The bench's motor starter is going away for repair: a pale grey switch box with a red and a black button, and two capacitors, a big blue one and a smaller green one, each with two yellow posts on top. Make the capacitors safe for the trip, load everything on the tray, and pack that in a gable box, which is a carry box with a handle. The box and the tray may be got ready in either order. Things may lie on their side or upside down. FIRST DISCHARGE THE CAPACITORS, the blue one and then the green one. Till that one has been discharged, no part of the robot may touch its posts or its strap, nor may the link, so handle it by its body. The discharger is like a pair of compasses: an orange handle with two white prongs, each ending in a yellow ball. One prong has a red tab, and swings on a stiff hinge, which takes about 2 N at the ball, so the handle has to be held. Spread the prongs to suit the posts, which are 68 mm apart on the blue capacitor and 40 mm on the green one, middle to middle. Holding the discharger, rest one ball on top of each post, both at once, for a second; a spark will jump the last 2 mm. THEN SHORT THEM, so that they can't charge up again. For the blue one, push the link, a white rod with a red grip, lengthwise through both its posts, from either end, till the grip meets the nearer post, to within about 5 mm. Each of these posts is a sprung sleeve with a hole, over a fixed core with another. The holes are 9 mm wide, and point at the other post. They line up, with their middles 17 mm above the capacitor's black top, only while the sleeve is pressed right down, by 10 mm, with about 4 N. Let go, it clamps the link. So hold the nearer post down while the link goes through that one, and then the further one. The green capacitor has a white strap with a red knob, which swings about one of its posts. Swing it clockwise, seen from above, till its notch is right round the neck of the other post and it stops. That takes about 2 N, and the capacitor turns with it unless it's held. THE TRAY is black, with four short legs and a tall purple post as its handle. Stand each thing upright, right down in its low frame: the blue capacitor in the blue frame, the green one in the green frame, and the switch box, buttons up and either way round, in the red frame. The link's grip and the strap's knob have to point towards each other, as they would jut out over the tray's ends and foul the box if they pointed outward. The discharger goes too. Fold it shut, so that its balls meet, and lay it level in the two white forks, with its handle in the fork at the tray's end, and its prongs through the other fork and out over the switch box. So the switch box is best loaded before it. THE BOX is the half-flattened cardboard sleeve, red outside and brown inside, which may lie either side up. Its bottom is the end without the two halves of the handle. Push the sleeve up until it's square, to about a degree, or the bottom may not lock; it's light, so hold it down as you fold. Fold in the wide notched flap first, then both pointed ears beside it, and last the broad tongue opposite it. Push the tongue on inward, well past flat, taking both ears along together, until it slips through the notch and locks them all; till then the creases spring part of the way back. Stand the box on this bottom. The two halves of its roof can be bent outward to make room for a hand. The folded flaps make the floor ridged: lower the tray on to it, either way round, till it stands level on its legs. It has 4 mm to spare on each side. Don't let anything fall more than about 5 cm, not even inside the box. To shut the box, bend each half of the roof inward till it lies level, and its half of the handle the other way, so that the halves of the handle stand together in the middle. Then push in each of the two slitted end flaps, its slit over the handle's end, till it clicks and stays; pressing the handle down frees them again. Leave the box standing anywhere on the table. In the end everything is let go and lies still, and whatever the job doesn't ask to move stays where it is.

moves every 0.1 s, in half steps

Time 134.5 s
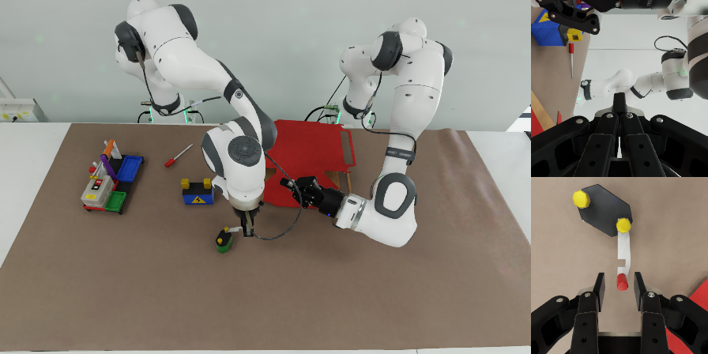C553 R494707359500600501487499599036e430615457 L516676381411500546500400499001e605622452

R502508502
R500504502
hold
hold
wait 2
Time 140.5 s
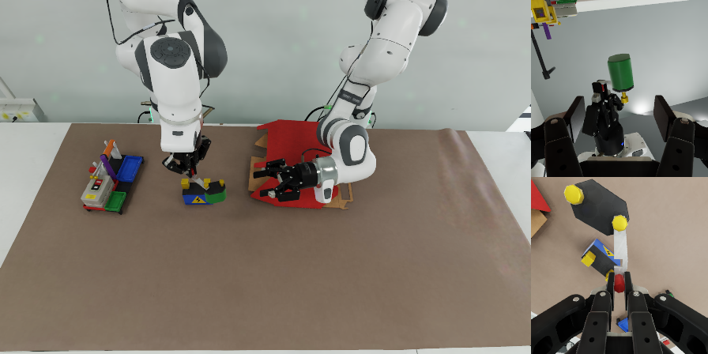C553 R456666378496600500432497426013e411591488 L497676377404497472528491405067e598599476

R518494506502492490490 L446498495524492501500
R518494504502494490490 L448498491514496500500
R520492504502494490490 L454496483510498500500
R520492502502496490490 L458498479508498500500
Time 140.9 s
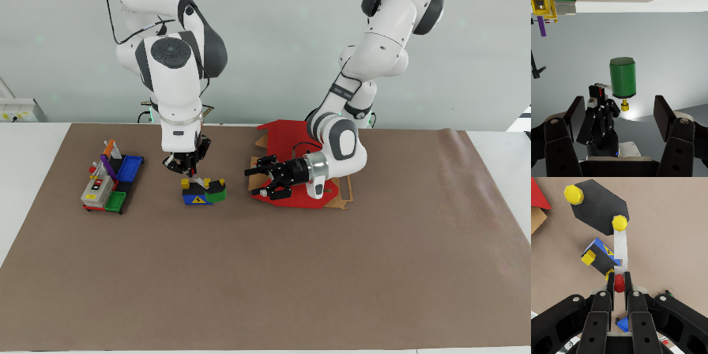C553 R456667378496600500433497426013e411590488 L491676377405500469531497405067e596599477

R520492502502496490490 L460500477
R518492502502496490490 L460502477
R518492502502496490490 L460506477
R518492502502496490490 L460506477
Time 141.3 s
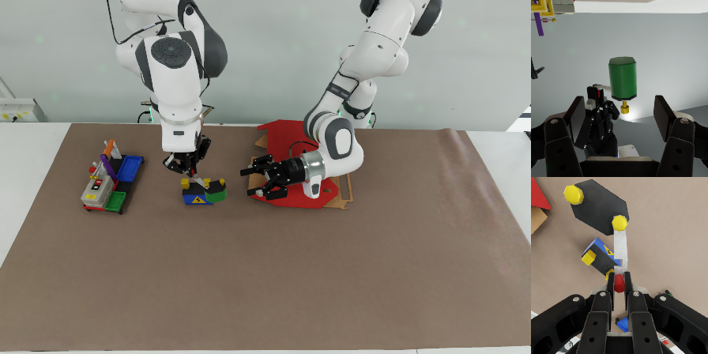C553 R456667378496600500433497425013e411590488 L489675376405500468532498405067e595599477

R518492502502496490490 L460506477
R518492502502496490490 L464506479
R514492500502496492490 L470506481
R510492498500498494490 L476506483
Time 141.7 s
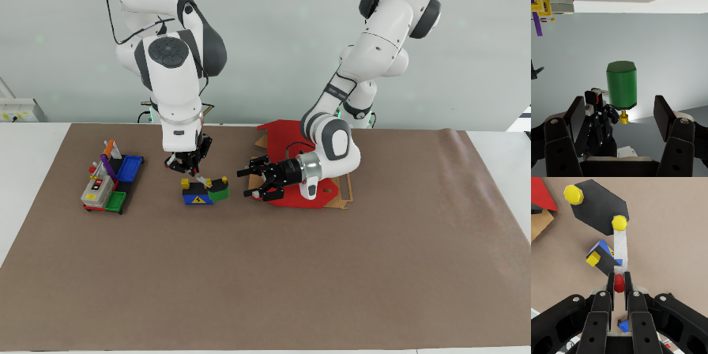C553 R458666379499600501434500425013e411590488 L487675376405500469531498405067e594600476

R506494498 L478506484
R506494496 L480504484
R506496496 L480504484
R506496496 L480504484
R504496496 L480504486
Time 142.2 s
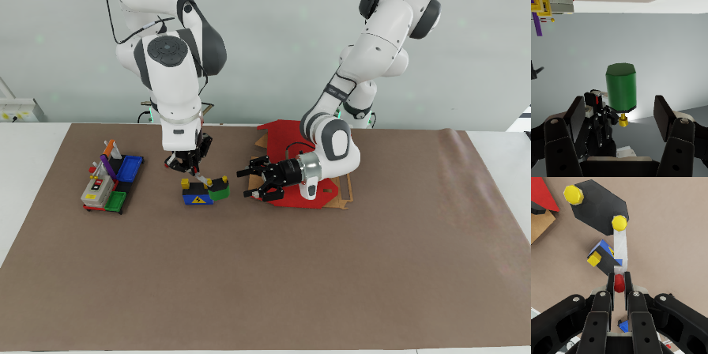C553 R458666379499600501434500425013e411590488 L486675375405500469531498405067e594600475

R504496496 L480504486
R504498496 L482504486
R504498496 L484504488
R504498496 L486504490
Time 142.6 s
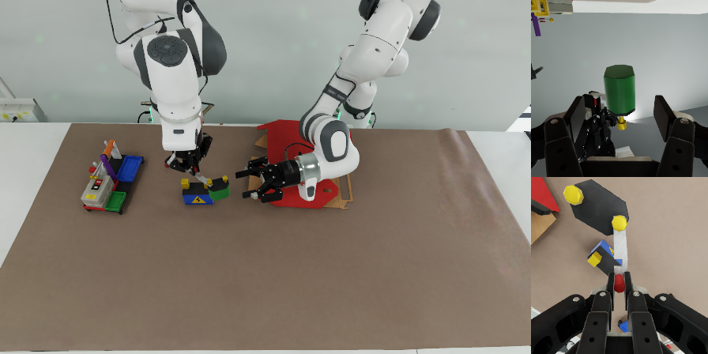C553 R458666379499600501434500425013e411590488 L486676375405500468532499405067e594601474

R504498496 L486502492
R504498496 L486502492
R502498496 L486502492
R502498494 L486502492
R502498494 L488502492
R502498496 L488502492
R502498496 L488502492
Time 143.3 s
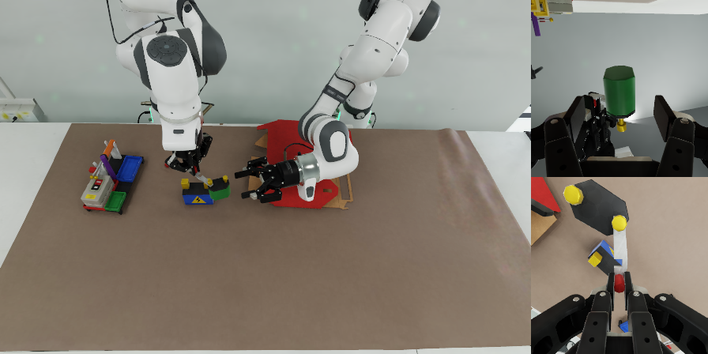C553 R458666379500600501434501424013e411590488 L485676374405500468532499405067e594601474

R502498496 L490502492
R502498496 L492502494
R502498496 L492502494
R502498496 L492502494
R502500496 L492500494
L492500494
